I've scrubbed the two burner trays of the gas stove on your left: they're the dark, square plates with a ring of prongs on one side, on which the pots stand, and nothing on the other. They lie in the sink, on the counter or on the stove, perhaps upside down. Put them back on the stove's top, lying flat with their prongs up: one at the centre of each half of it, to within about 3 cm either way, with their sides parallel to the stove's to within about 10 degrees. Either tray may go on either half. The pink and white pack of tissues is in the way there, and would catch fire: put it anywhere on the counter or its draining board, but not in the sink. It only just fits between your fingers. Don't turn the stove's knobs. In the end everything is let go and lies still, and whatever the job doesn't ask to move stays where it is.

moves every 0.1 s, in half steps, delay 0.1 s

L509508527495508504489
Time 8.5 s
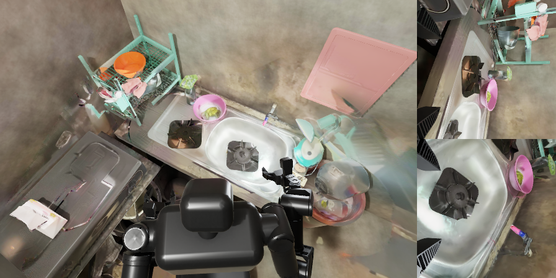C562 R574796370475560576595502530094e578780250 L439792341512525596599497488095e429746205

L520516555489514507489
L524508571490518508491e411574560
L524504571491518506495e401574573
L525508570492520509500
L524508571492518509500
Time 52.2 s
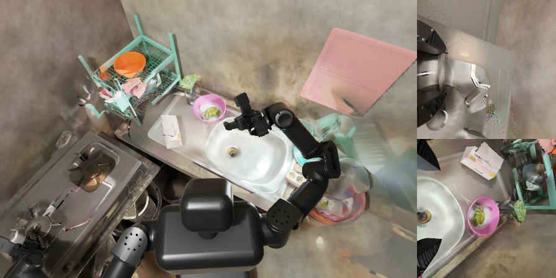C562 R523743407463573558584500554094e602725333 L284795275435571527538500592059e393737217

L504508500499500497523
L504510498499498497511
L504510498
L504508498
L504506498
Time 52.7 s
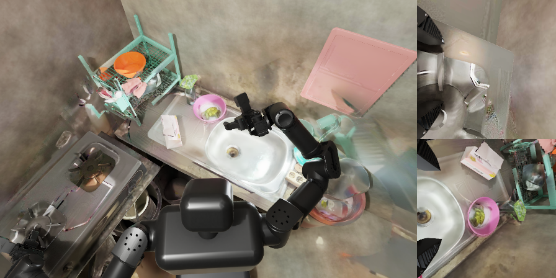C562 R523743407463573558584500554094e602725333 L283796276435571527538500593083e392737217

L503504499
L510462495
L520420491
L519394488498502503511
L521396489498502503511
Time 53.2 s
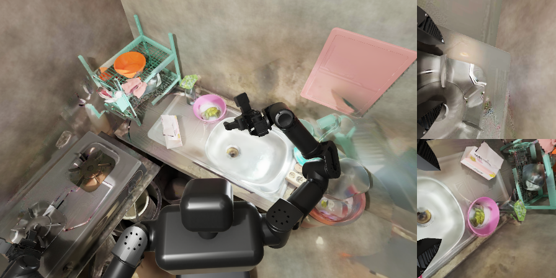C562 R523743407463573558584500554094e602725333 L287787275436572527538499593084e393734215

L511436493499500502509
L500476496
hold
hold
hold
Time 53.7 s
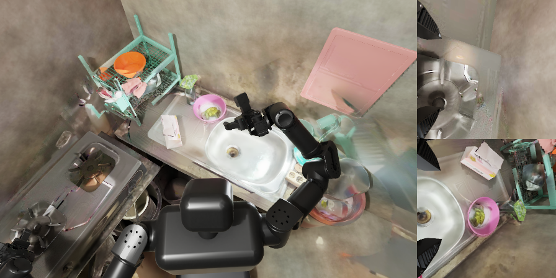C562 R523743407463573558584500554094e602725333 L289777274436572527538500592094e394730213

hold
hold
hold
hold
hold
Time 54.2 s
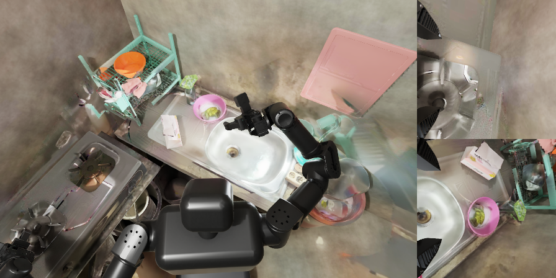C562 R523743407463573558584500554094e602725333 L289776273436572526538500592094e394729213

hold
hold
hold
hold
hold
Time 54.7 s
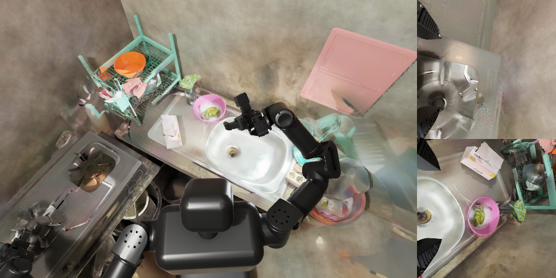C562 R523743407463573558584500554094e602725333 L289776273436572526538500592094e394729213

done
